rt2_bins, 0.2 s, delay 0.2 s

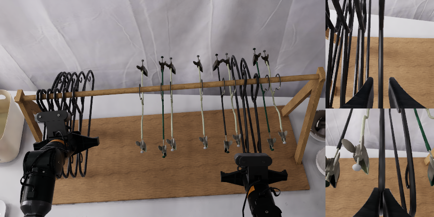R 403 -134 253, 89 8 -44, 9 -100 0, 4. L 411 342 313, 68 10 -72, 15 -99 0, 16. Camera 10 -1 1075, 55 12 -83, 10 -99 -8

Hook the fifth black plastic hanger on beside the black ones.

0 127 128 133 128 128 128 255 128 128 128 128 128 128 214
